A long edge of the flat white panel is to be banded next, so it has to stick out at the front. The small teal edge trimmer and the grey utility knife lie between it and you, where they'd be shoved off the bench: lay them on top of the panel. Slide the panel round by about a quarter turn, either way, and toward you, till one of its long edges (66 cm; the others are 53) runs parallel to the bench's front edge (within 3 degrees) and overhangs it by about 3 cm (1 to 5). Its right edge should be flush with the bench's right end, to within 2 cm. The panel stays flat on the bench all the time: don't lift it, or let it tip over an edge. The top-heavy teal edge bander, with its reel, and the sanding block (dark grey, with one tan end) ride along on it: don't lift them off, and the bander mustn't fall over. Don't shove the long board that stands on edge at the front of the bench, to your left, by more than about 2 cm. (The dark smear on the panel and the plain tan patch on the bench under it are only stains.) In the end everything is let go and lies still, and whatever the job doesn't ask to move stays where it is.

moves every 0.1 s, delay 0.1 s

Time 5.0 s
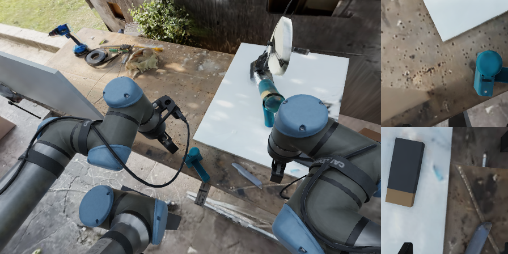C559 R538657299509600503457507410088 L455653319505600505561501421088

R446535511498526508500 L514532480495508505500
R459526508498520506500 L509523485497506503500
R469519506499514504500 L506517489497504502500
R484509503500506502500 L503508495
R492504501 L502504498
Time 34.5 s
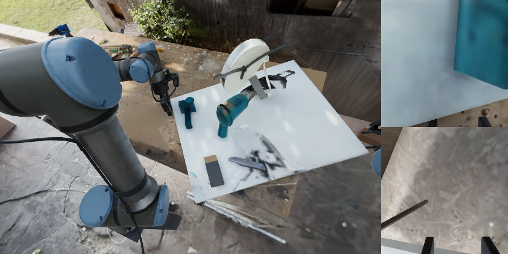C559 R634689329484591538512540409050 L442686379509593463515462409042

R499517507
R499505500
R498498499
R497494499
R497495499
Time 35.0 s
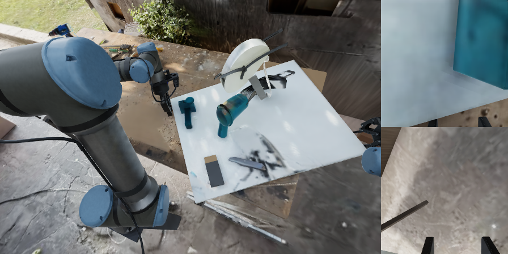C559 R633692331484591538512540409050 L442686379509593463515462409042

R497497498 L500500501
R496497497 L500500502500501500500
R496497495500502500500 L499499504
R494497493 L499499506500502500500
R493496490500503500500 L499499508500503500500
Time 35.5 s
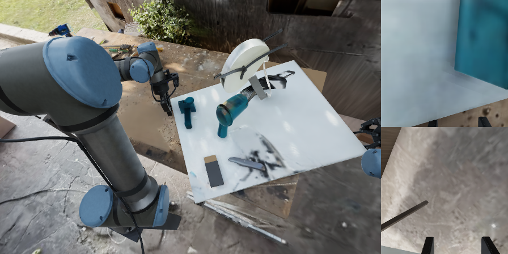C559 R631691329485591538510539409050 L442686380508592463514462409042

R492496489 L498500510500503500500
R491497487500503500500 L499499511501504500500
R490498487500503501500 L499499512501503500500
R489498487500504501500 L499499512500504500500
R489498487500503501500 L499499513500503500500
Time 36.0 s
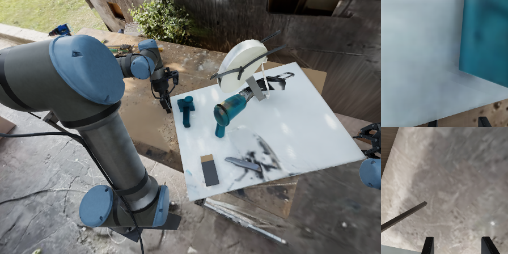C559 R628691323486591538506539408050 L441687384506593463510462408042

R488497487501503500500 L499499512500504500500
R489497487501503500500 L500499512500504500500
R488497487500503500500 L500499512500504499500
R489498488500503500500 L500499512500504499500
R488498488500503500500 L500499512501503499500
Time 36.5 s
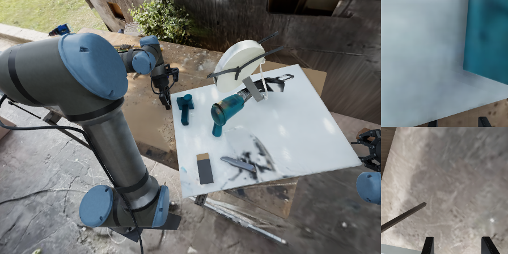C559 R623690317489591539501539408050 L440686389504593462504462408042

R488498489499503500500 L500499513500503500500
R488498489498503501500 L501499513500504500500
R488498490499503501500 L501499513500504500500
R487498490499503501500 L501500512500504499500
R487498490499503500500 L501500512500503499500
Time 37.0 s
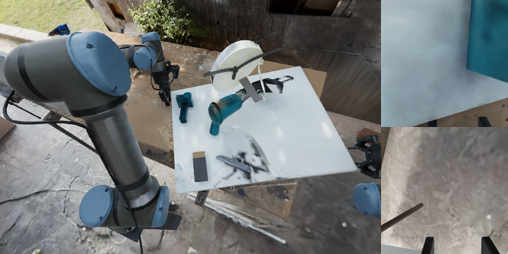C559 R619690312491592538496538407050 L439686395502593462499462407042

R487498490499503500500 L501499512500504500500
R487498490499503500500 L501499512500504500500
R487498490499503500500 L502499512500504500500
R487498491499503500500 L502500512500503499500
R487498491499503501500 L502499512501503499500
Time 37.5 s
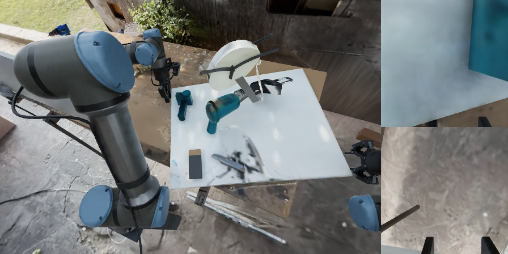C559 R614690307494593536491536407050 L439686400500592462494462408042

R487498491499503501500 L502499512500504499500
R487498491499503501500 L502499512500504500500
R487498491499503500500 L503500512500504500500
R486498491499503500500 L503499512500504500500
R486498491499503500500 L503499512500504499500
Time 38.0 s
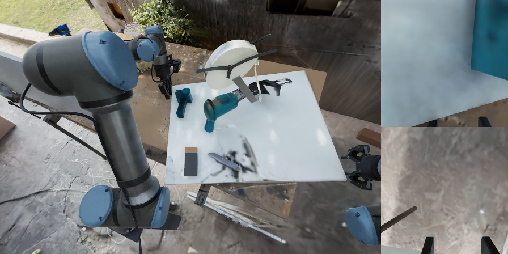C559 R609689303495594534486534407050 L439686406498593462489462408042

R486498492499503501500 L503499511500504500500
R487498492499503501500 L504500511500503500500
R486498492499503501500 L504499512500504500500
R486498492499503501500 L504499512500504499500
R486497492499503501500 L504499512500504499500
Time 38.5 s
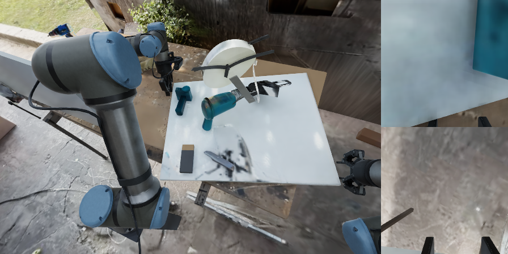C559 R603689299497595532481531407050 L439686411495593462484462409042

R486497492499503501500 L504500511500503499500
R486498492499503500500 L504500511500503500500
R486498493499503500500 L504500511500504500500
R485498493499503501500 L505499512500504500500
R485498493499503501500 L505499512500504499500
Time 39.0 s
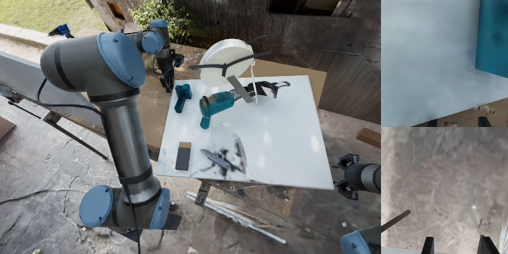C559 R598689295499595530476529407050 L440686416493592463479462410042

R485498493499503501500 L506499511500504499500
R486498493499503501500 L505500511500504499500
R486498493499503501500 L506500511500504500500
R485498493499503501500 L506500511500503500500
R485498493499503500500 L506499511500504500500
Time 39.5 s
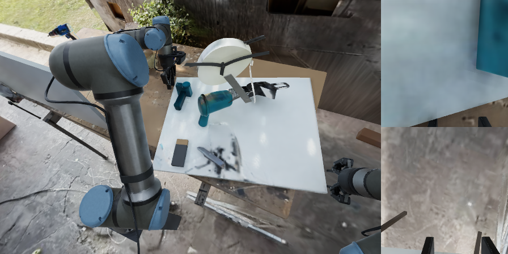C559 R592688291500596528471527408050 L441686422491593463474462411042

R485498494500503501500 L505499511500504499500
R485498494500503501500 L506499511500504499500
R485498494500503501500 L506500511500503499500
R485497494499503501500 L506500511500504500500
R485498495499503501500 L506500511500504500500
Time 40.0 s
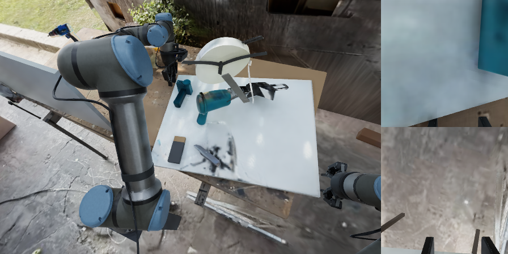C559 R586688288501596527467526409050 L442686427490593464470462412042

R485497495499503501500 L507499510500504500500
R484497495500503501500 L507499510500503499500
R500500500500500500500 L500500500500500500500
R500500500 L500500500500500500500
R509501505 L499500498
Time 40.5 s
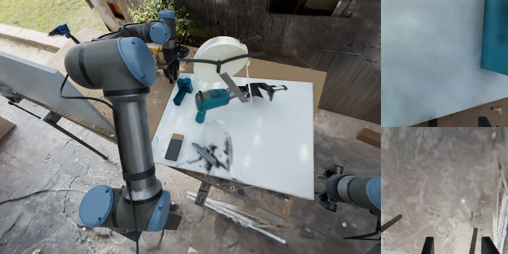C559 R584688286502597526465525410050 L443686429489592464467462413042

R505500504 L501498504
R504499502
hold
hold
hold
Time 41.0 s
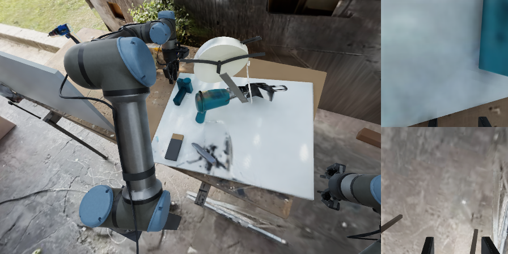C559 R586688287501597526466525409050 L443686430488593464467462414042

hold
R498499501502501500500
R496499500503502500500
R495499500505502499500 L500500501
R496499500505501499500 L501500501500499499500
R496499500503500500500
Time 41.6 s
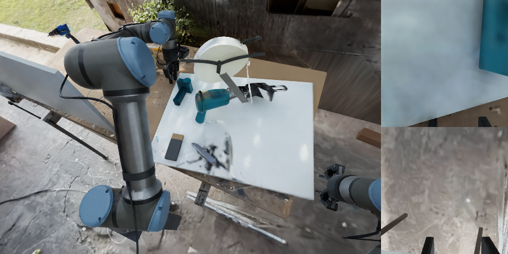C559 R584688288502595531464530411050 L444686430488593464467462414042

R496499501
R495499500 L500500501
R495499500 L501500502
R494498498500501499500 L501500504500501500500
R494498496500502499500 L501500505
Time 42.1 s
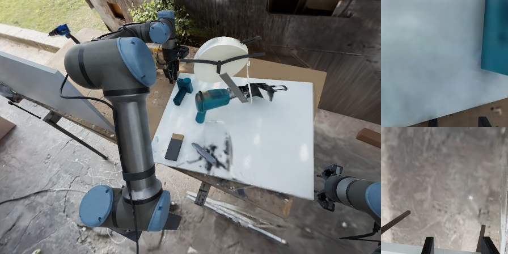C559 R582687288502595531464530412050 L444686430489593464467462413042

R491498495 L502500507500502500500
R489498495500502501500 L502500508500502500500
R487498495500502501500 L503500510500503500500
R486497495500503501500 L503500510
R485498495 L504500511500503500500
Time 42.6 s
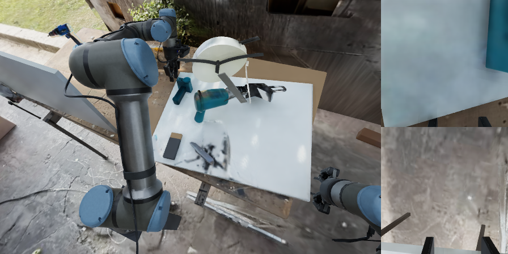C559 R578686285504595531461530413050 L444686434488593464464462414042

R485498495501503500500 L504500510
R487498496 L504500508500503500500
R490498497 L503501506
R495499498 L502501503
R497499499 L502501501
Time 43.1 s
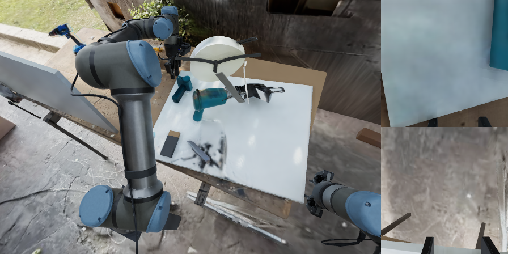C559 R574686283505595532459531414050 L445686438486593465462462416042

hold
hold
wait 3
R506499503500498501500 L497500502500498500500
R513498506501494501500 L493499504500495500500
R528497526502487501500 L490500509502486501500
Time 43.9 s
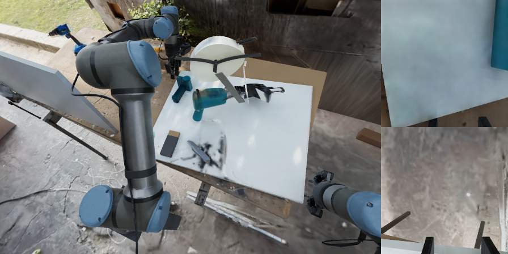C559 R575685284503595532461531413050 L445686438487593465464462415042

R537496542502482500500 L489500511503478502500
R543497559503478500500 L492501512504473503500
R540498562503475501500 L494501510504472503500
R535500566504474501500 L496501510504471503500
R532501568504474501500 L497501511504471503500
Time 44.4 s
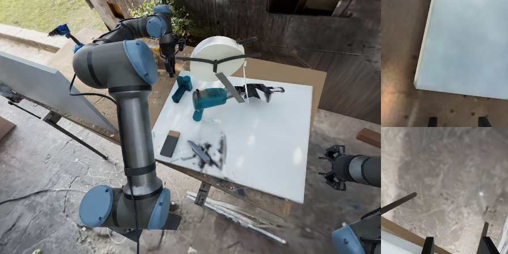C559 R592684309489593536492535407050 L442686443497594467501467406042

R529502569504474501500 L498500514504471504500
R530502568503474501500 L499501516504471504500
R529502568503474501500 L500502517504471503500
R529502568504474500500 L500501518504471503500
R529503569504474501500 L501501519504471503500
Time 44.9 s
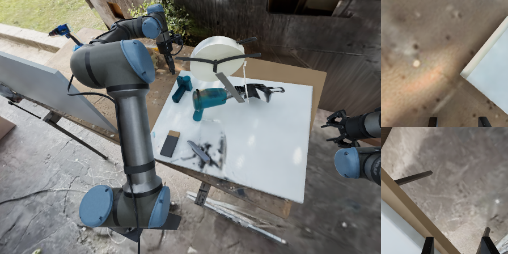C559 R605684342473590534530541414050 L442687450506596473545474415042

R529503568504474501500 L501501519504471504500
R529503567503474501500 L502502517504471503500
R529502568503473501500 L502501515504471504500
R529503568503474501500 L503501512504471503500
R529503568504474501500 L504501510504471503500
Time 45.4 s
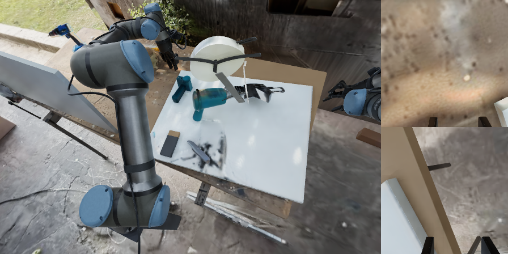C559 R618684374459588524562546437050 L443688457510598483581482444042

R524504566504474501500 L506500509505471503500
R520504565504472501500 L506499508504471504500
R487505553502482501500 L530500498503482502500
R457504541501492500500 L552501489501492501500
R440505524 L560501482
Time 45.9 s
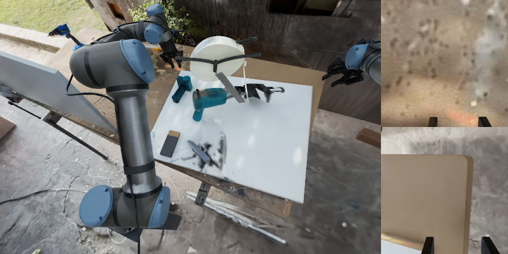C559 R617685401451586514578550462050 L453688458511599492596488473042

R447504517 L548499482
R463504506 L531499483
R473503501 L521498485
R487501496 L508498490
R494498496 L502498493
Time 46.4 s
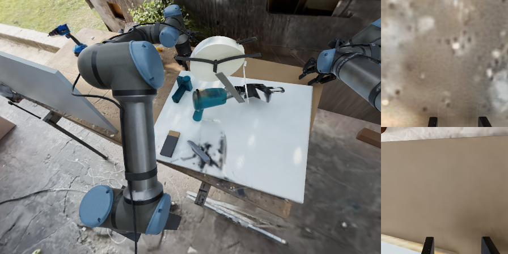C559 R600686405451586514578550462050 L468689450510599492596488474042

R499498494 L498498496
R499498493 L498498496
R499498492500501500500 L499497497501501500500
R499498491 L500498496
R499499489499502500500 L500498496500502500500
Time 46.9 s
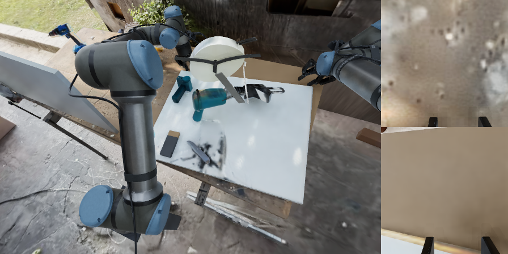C559 R600685402452586514578550462050 L468688449511599493596488473042

R499499487 L501499495
R499499486500502500500 L501499494499502500500
R499499486 L501499494
R499499486500502500500 L501499494500502500500
R499500486499502500500 L501499494
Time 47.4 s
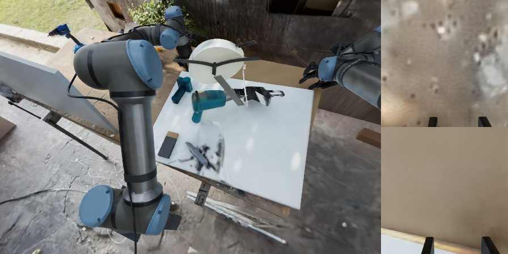C559 R600685396452586516577550460050 L469688447510599492595488471042

R499500486 L501499494500502500500
R499500486499502500500 L501499494500502500500
R499500485 L501499494
R499500485500502500500 L501499494500502500500
R498500486500502500500 L501499495
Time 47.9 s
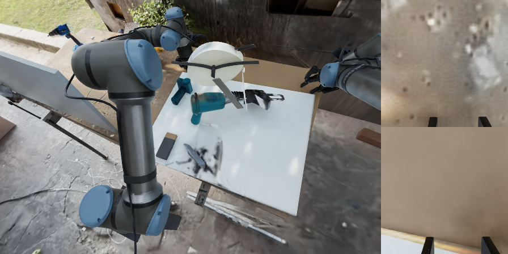C559 R600684390452586517576550458050 L470688444511599492594487468042

R498500486 L501499495499502501500
R498500486499502500500 L501499495500502501500
R498500485 L501499494
R498500486499502500500 L501499495500502500500
R497500486499502500500 L501499495
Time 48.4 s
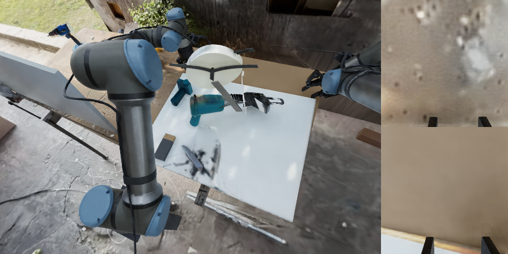C559 R599684384453586518575550456050 L471688442510599492593488465042

R497500486 L501499495500502500500
R497500485500502500500 L501499495
R497500487 L501498495500502500500
R498500489 L501498496
R498500494 L500499497
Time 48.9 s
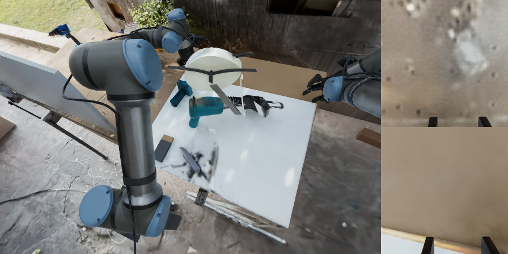C559 R598684379454586520573550454050 L472688440509599491592488463042

R499501497
R499501498
R499501498
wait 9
R502500504499501500538 L502499505500500500540
R504500509499501500538 L504499510500500500540
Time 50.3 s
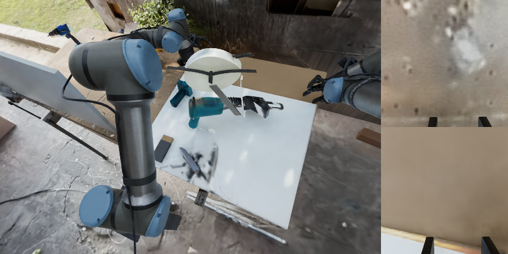C559 R598684379454586520573550454051 L472687440509599491592488463043

R505489510499500500536 L505488512500500500540
R505480507500500500523 L504477508500500500532
R504461505500500500510 L503459506500500500520
R504448506 L503447506501500500508
R503452504 L502452505
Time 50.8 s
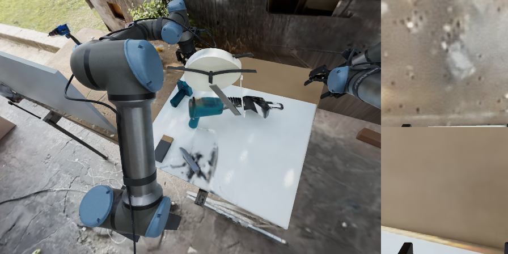C559 R600672382454586519573550453088 L474675443509599490592488463088

R502465503 L501464504
R501483501 L500482503
R501492500 L500491502
hold
hold
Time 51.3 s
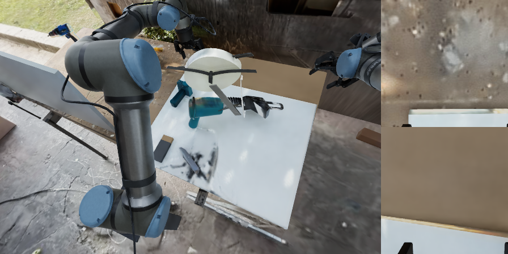C559 R600663383454586519573550453088 L474667444509599491592488462088

hold
hold
hold
hold
hold
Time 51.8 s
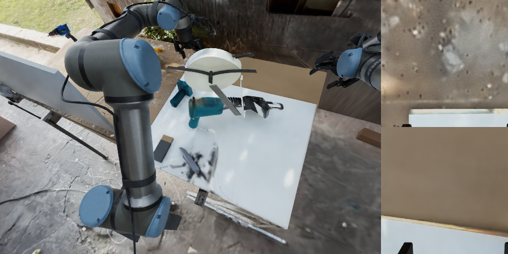C559 R600663383454586519573550453088 L474666444509599491592488463088

hold
hold
hold
hold
hold
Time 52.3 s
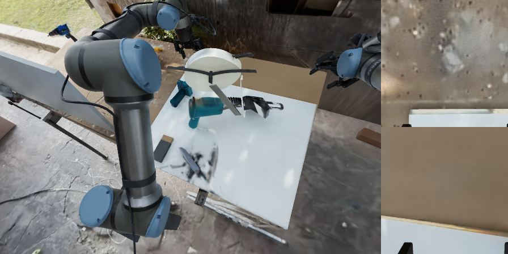C559 R600663383454586519573550453088 L474666444509599491592488463088

done
